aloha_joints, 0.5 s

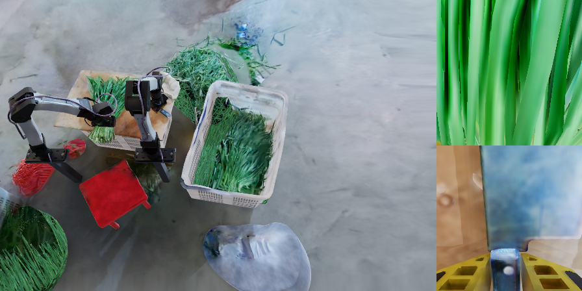R joints -2 99 53 -42 -4 -52, 284 -280 381, 4 7 -100, 77 -64 -1, 22. L joints -65 105 60 -38 -19 -61, 189 -2 390, 35 1 -94, -4 -100 -3, 60. Camera -612 -613 1703, 45 0 -89, 0 -100 0
[-1.138, 1.826, 1.052, -0.657, -0.330, -1.068, 0.63, -0.038, 1.723, 0.930, -0.739, -0.069, -0.908, 0.23]

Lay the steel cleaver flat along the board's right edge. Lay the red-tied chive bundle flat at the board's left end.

[-1.138, 1.632, 0.976, -0.709, -0.375, -1.006, 0.21, -0.087, 1.550, 0.821, -0.800, -0.067, -0.954, 0.00]
